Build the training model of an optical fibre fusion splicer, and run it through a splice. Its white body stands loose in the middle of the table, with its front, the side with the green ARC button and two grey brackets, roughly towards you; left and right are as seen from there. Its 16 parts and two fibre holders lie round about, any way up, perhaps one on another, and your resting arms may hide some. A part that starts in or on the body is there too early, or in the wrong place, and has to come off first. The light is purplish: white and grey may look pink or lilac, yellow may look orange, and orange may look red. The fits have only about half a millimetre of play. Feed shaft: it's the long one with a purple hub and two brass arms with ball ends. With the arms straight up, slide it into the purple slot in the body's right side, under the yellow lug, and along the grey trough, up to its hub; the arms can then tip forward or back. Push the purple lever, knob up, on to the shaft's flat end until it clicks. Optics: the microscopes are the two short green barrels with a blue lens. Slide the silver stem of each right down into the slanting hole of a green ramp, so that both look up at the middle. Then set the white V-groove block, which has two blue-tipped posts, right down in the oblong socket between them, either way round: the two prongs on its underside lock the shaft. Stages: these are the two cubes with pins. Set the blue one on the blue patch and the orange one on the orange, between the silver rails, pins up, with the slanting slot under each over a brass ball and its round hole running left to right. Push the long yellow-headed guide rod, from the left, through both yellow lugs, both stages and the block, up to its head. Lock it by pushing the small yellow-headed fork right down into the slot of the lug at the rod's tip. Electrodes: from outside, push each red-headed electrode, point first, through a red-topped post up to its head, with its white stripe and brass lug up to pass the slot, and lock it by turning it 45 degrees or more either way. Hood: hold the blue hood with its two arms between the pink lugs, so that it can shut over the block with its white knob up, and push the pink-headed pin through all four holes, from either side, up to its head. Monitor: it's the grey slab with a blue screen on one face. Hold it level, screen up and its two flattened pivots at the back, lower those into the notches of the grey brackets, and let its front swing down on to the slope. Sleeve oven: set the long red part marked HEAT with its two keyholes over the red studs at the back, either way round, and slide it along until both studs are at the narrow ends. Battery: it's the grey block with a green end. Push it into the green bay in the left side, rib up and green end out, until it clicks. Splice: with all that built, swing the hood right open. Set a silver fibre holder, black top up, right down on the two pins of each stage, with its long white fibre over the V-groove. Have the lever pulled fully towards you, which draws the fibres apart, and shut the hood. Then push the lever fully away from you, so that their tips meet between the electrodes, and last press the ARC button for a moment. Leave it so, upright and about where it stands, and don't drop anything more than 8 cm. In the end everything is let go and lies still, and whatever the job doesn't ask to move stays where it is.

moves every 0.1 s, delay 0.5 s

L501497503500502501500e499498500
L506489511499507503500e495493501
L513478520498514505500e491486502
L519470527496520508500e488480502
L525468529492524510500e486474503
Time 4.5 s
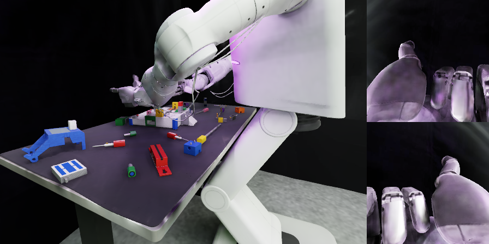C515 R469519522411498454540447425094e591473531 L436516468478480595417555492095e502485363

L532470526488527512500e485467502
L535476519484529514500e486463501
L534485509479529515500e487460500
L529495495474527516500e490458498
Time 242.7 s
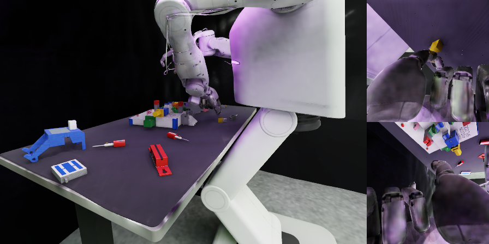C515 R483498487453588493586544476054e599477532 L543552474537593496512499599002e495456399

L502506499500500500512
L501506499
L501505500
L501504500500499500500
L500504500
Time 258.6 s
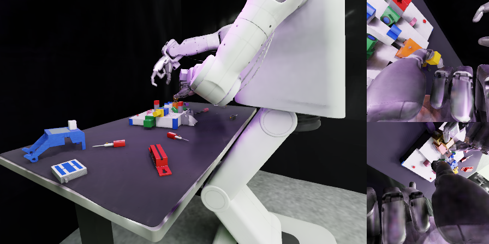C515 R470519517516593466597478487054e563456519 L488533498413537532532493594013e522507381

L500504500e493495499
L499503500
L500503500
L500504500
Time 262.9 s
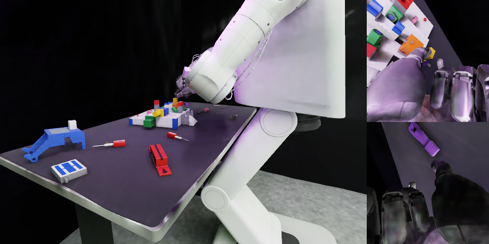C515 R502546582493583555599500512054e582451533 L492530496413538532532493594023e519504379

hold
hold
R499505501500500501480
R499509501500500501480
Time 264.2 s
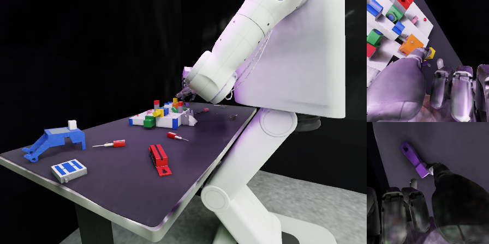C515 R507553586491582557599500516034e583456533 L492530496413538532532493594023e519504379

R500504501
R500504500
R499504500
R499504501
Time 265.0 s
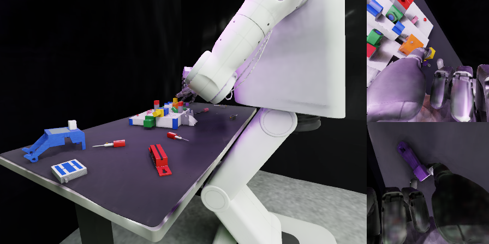C515 R506557587491582557599500516034e581460531 L492530496413538532532493594023e519504379

R499502500
R499502500
R500503500
R500503501
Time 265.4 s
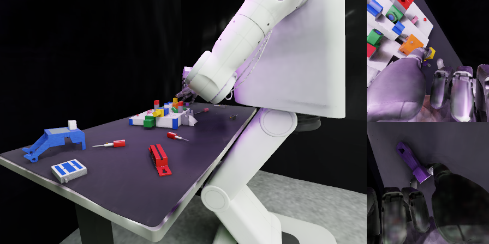C515 R506558587491582557599500516034e580462531 L492530496413538532532493594023e519504379

R500503501
hold
hold
hold
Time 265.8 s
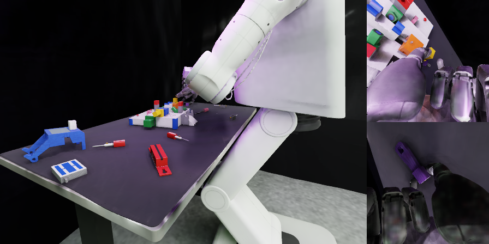C515 R506559587491582557599500516034e580463530 L492530496413538532532493594023e519504379

hold
R499500500500500500474
R500500500500500500474
R500500499500500500491
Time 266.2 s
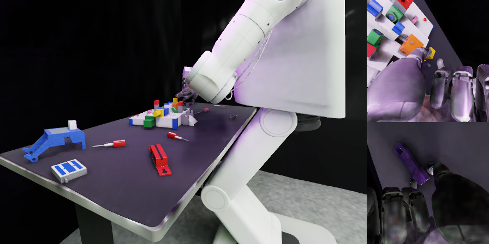C515 R506560587491582557599500516034e580464529 L492530496413538532532493594023e519504379

R500500500500500500492
R500500501500500500492
R500494500
R500488499
R500491502
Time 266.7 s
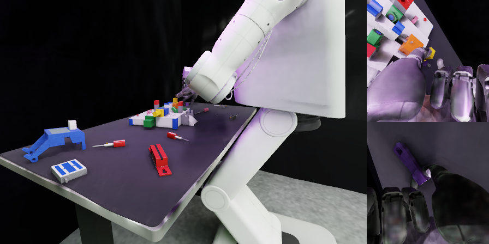C515 R506560587491582556599500516019e580464529 L492530496413538532532493594023e519504379

R500491502
R500488500
R500484502
R500486502
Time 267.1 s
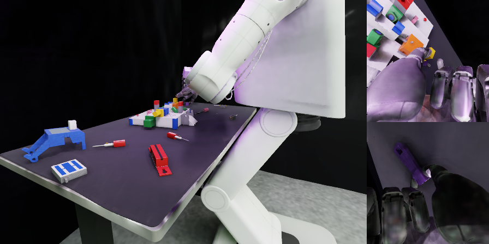C515 R506557587491582556599500516019e580462530 L492530496413538532532493594023e519504379

R500492502
R500498501
hold
hold
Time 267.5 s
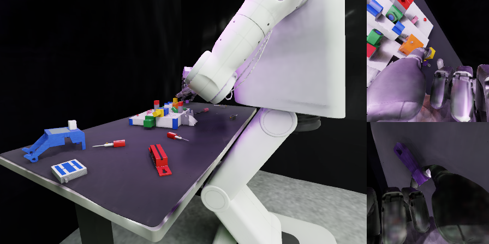C515 R506553587491582556599500516019e582458532 L492530496413538532532493594023e519504379

L498499499e500500499
L494497497501499503500e501501497
L488495494502498506500e502502495
L482493492502497509500e503503493
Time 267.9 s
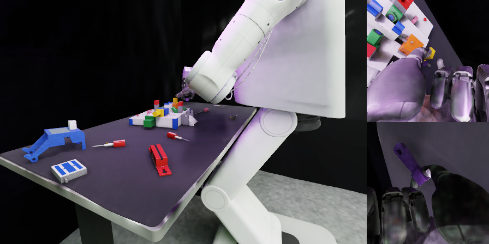C515 R506551587491582556599500516019e583456533 L492530496413538532532493594023e519505379

L478490489503496512500e504504491
L476488486503496515500e506504489
L475486483503496517500e507505487
L475483480503496519500e507505486
L476482478502496521500e508504484
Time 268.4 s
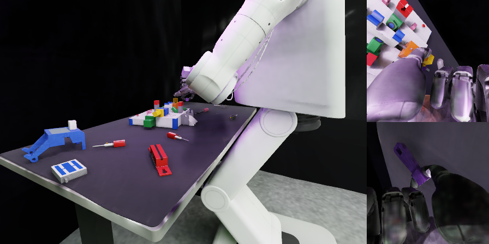C515 R506551587491582556599500516019e583456533 L487528494409529531530493595023e520505377

L480481477501497523500e508504484
L483481476499497524500e509504483
L488482476498498525500e510503482
L493483477497500525500e510503481
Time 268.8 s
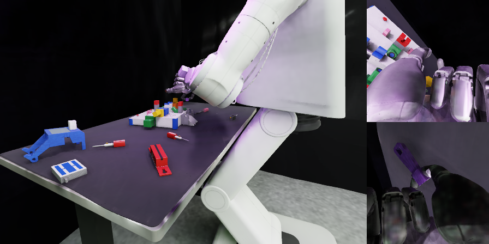C515 R506551587491582556599500516019e583456533 L476521487403503525525495597023e522507372

L497485478495501524500e510502481
L502488480494502524500e510501482
L507491482493502524500e509500482
L510494485492503523500e509500483
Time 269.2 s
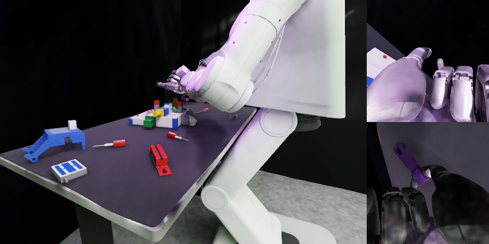C515 R506551587491582556599500516019e583456533 L469511477408468522522504598023e526509365

L511497487491504521500e509499484
L513502489490504519500e508499485
L514504491491504517500e507498487
L513506493491504515500e506498489
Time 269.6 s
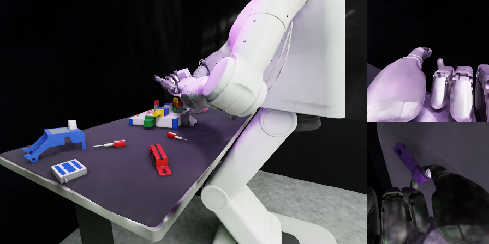C515 R506551587491582556599500516019e583456533 L470505468426438528519520596023e530509357

L511506494492504513500e505498490
L509507495493503510500e504499492
L507506496495502507500e503499494
L504503498497502504500e502499497
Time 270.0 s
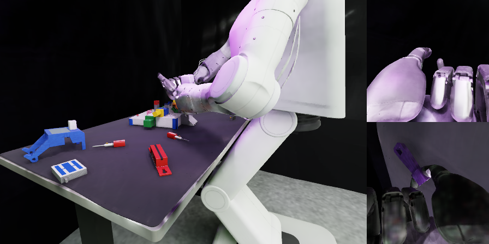C515 R506551587491582556599500516019e583456533 L476505464449424541516539591023e533509351

Le501500499
hold
hold
hold
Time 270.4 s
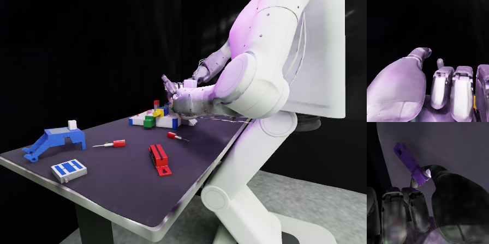C515 R506551587491582556599500516019e583456533 L480507462464422551513550586023e535508348

hold
R495500490496502502490e501498501
R481498462486509505490e502495501
R465491427473515506490e502492502
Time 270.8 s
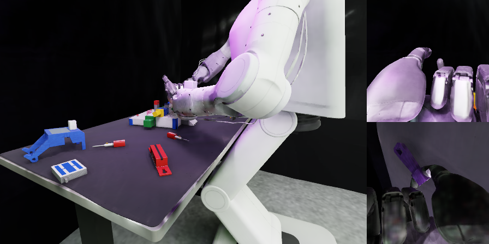C515 R506551587491582556599500516019e583455533 L481508461465422552514551585023e536508347

R456476400464515506490e503490503
R457460389462510504490e504489503
R468453399467504502490e504491503
R483464434479500501490e503494502
R494485477493500500490e501498500
R499498497
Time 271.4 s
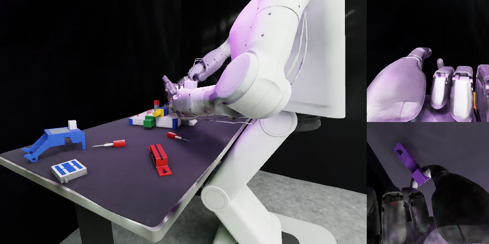C515 R493546557492597524599510496019e583453534 L481508461465422552514551585023e536508347

hold
hold
hold
R497500491496500501490e499503499
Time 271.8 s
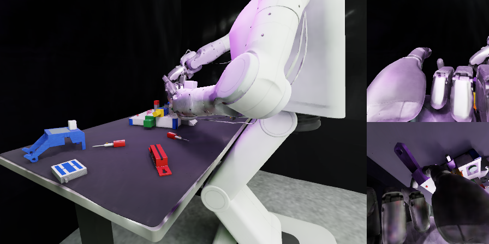C515 R484532528491599492599508490019e585450535 L481508461465422552514551585024e536508347

R491497468485499503490e497511498
R484491442473498505490e496522496
R479481426464498507490e495530493
R478468424457499510490e496535491
R480456435454501512490e500538489
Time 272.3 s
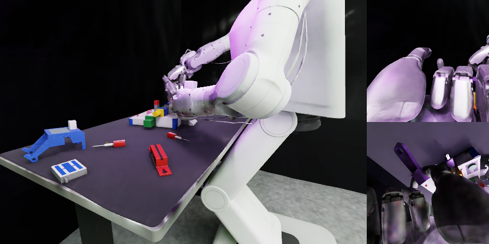C515 R484532527490599490599509489019e584452534 L481508461465422552514551585024e536508347

R484452456456503512490e502537488
R488456476462505512490e504532489
R491463492470505510490e504525490
R496478499482503506490e503516494
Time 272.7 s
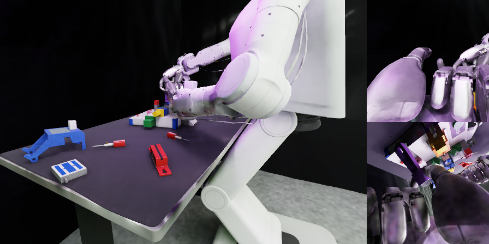C515 R475522498481579442598513486019e583462532 L481508461465422552514551585024e536508347

R499493500494502502490e502506498
hold
hold
hold
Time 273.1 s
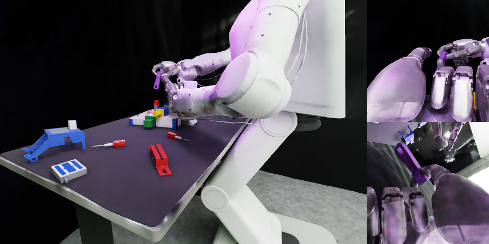C515 R469502486466531411594518470019e584474528 L481508461465422552514551585024e536508347

hold
R501500489496496496490e496501498
R504501464490489486490e489502493
R508501446487483480490e484502490
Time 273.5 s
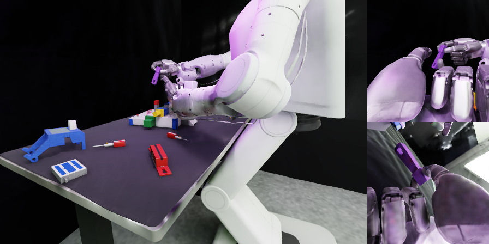C515 R469500486464525410593518468019e583477526 L481508461465422552514551585024e536508347

R509499456490485484490e486501491
R504499481497493493490e494500496
R501499496
hold
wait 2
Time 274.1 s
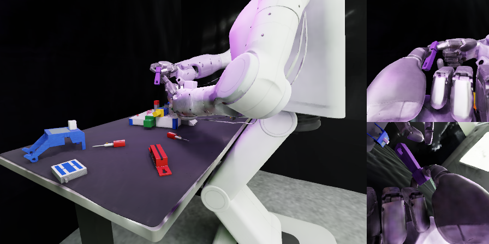C515 R472500469488516402599492486019e580478524 L481508461465422552514551585024e536508347

L497500501
L494499502
L493498502
L493499502
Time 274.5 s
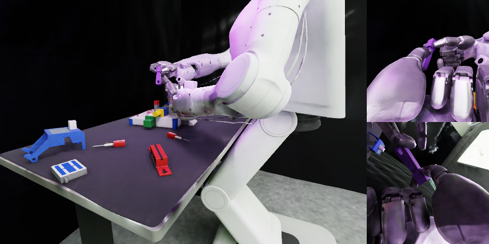C515 R472500468489516402599490488019e579478523 L481508461465422552514551585024e535508347

L494499502500499499500
L495499502
L496499501
L496499500
L496500501
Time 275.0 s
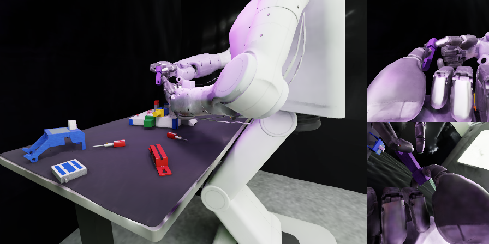C515 R472500468489516402599490488019e579478523 L478507462466422553514551585024e535508348

L496500501
L496499501
L496499500
L496500500
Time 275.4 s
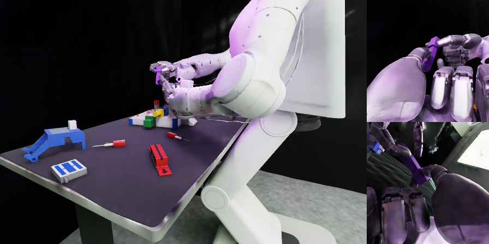C515 R472500468489516402599490488019e579478523 L476507463465423552513551585024e534509349

L496500501
L497499501
L497499501
L496500501
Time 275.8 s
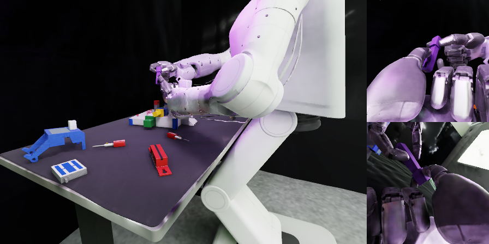C515 R472500468489516402599490488019e579478523 L475507463465423552513551585024e533509350

L496500500
L497499500
L498499500
hold
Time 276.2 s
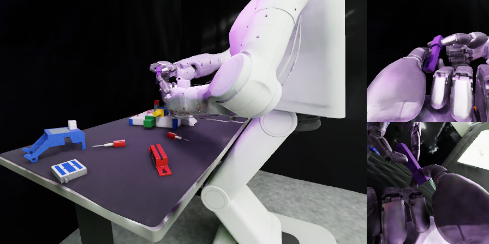C515 R472500468489516402599490488019e579478523 L474507463465423553513551585024e533508350

hold
hold
L500500500500500500475
L500500500500500500475
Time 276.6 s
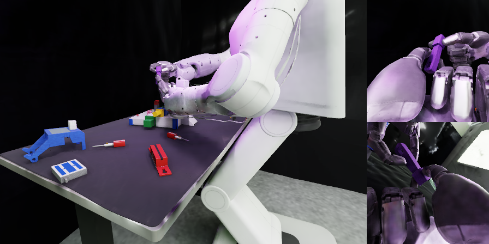C515 R472500468489516402599490488019e579478523 L472507464465423552513551585024e532508351

L500500500500500500492
L500500500500500500492
L500500500500500500492
hold
hold
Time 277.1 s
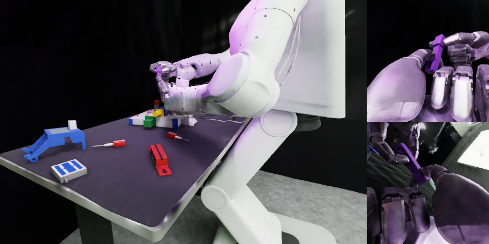C515 R472500468489516402599490488019e579478523 L472507463465423552513551585010e532508351

hold
hold
R500500500500500500522
R500500500500500500522
R500500500500500500514
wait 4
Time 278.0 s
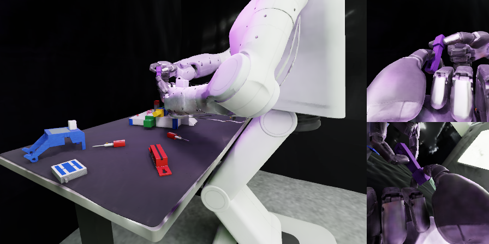C515 R472500468489516402599490488035e579478523 L472507463465423552513551585010e532508351

R500497503
R500493506
R500490508
R500490509
R500492507
R500492507
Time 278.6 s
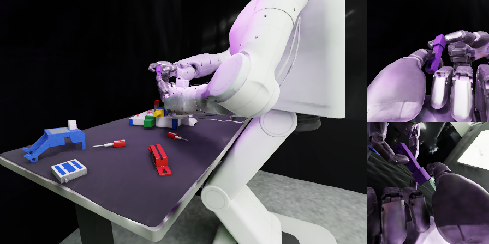C515 R472500468489516402599490488036e579477523 L472507463465423552513551585010e532508351

R501490509
R501489509e503502501
R500492506e503504500
R500499502
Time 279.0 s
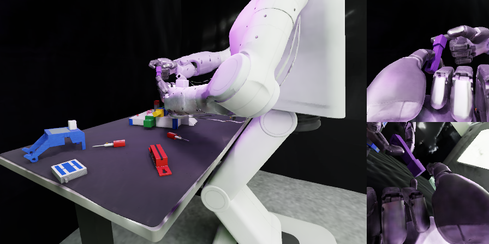C515 R472496471489516402599490488036e580476525 L472507463465423552513551585010e532508351

hold
hold
hold
L496500497498501502492e497497496
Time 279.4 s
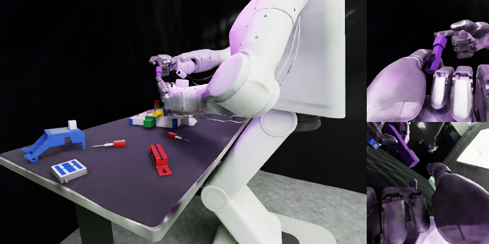C515 R472491475489516402599490488036e581475525 L472507463465423552513551585010e532508351

L486498487493502506492e490490487
L473495474488503510492e482480476
L464491463483504514492e477470469
L459487455480504515492e477463465
L460483453480503514492e481460467
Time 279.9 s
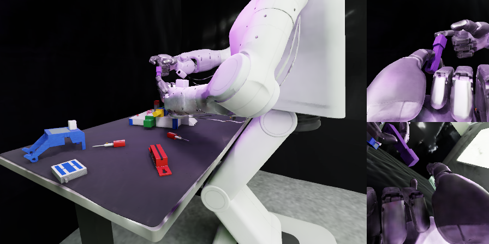C515 R472491475489516402599490487036e581476525 L472507463466423553513552584010e531506349

L465480455481502512492e486461471
L473481463484501509492e491467477
L483487477490501506492e495479487
L494496491496501503492e498492495
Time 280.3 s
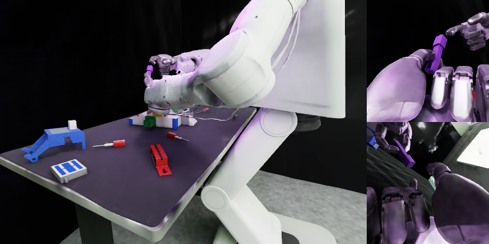C515 R472491475489516402599490488036e581476525 L458503449482433572507572569010e524496339

hold
hold
hold
hold
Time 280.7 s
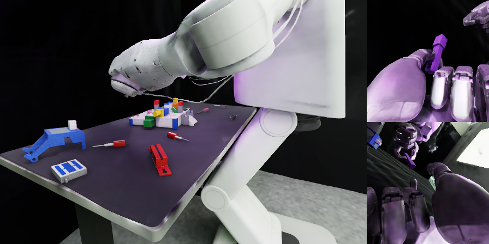C515 R472491475489516402599490488036e581476525 L446496434492449586497586551010e519484329

R502505492506496501500e495495500
R507519477520488501500e486483500
R510528472531483501500e480474499
R508522483525487502500e484478499
R503508494511495501500e493489500
hold
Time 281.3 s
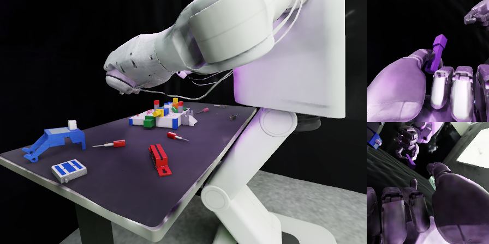C515 R473493473492520402599491490036e579474525 L446496433493449586497586550010e519483329

hold
hold
hold
L511503509504500496492e503505501
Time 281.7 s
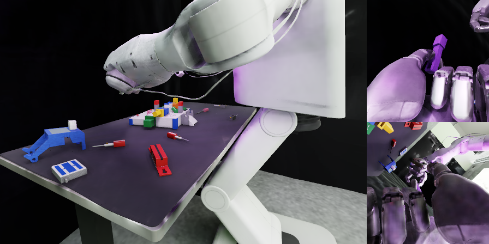C515 R476502465507551414600494505036e575467525 L446496433493449586497586550010e519483329

L538511528512501485492e512518505
L566518543520501473492e523532508
L577517542522499466492e532536509
L569511532519498467492e534531507
L543505517512498477492e525519505
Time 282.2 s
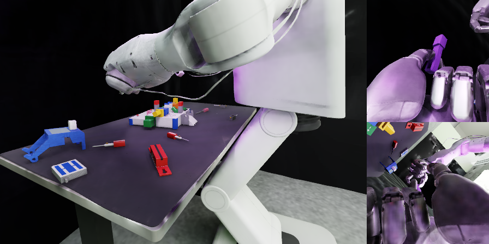C515 R476502465507551414600494504036e574467525 L448496435492448585498585552010e521485329

L516501506504499490492e511508502
L503500501
hold
hold
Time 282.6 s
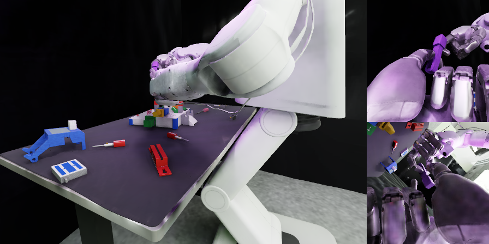C515 R476502465507551414600494504036e574467525 L477502451465434566530559575010e529495332

hold
L497503503499498502492e501504504
L493508510497493506492e501511514
L490511518496489511492e501517523
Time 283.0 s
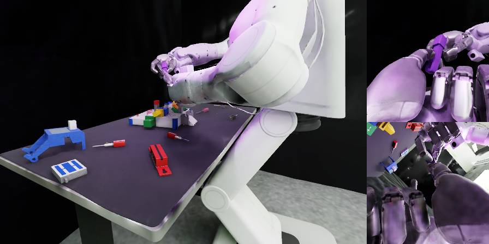C515 R476502465507551414600494504036e574467525 L481502452459435564534554577010e534499333

L490510523496488513492e501519529
L493505523497489512492e501516528
L497501516498493508492e500510519
L500500507499497503492e500504507
hold
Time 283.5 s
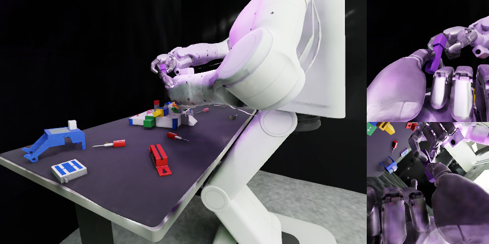C515 R476502465507551414600494504036e574467525 L478506456459434563521560577010e534502338

hold
hold
hold
R500503498
